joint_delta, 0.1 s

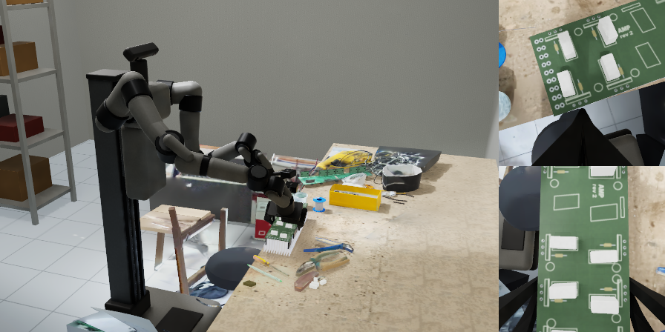R joints -46 19 -33 -53 -13 3 -79, 571 -117 48, -7 48 -87, 100 7 -4, 82. L joints 5 -12 -23 -118 -41 88 -28, 508 33 48, 52 -16 -84, -28 -96 1, 0. Camera 1003 -1653 833, -32 88 -34, 94 34 0

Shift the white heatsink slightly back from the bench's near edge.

R494484519509495474493478 L510500498496498488504500
